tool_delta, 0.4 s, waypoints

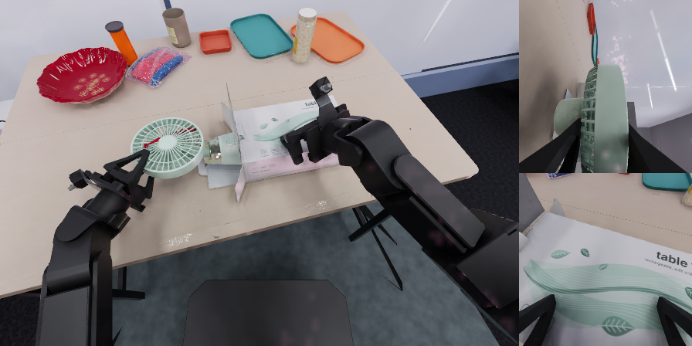R 92 393 332, -44 59 68, 84 0 55, 99. L -234 400 259, 39 4 92, 4 -100 3, 40. Base. Camera 491, -1 87 50, 100 1 0

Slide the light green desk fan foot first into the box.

R489501503500497501501 L473480517503500503480 B500500500
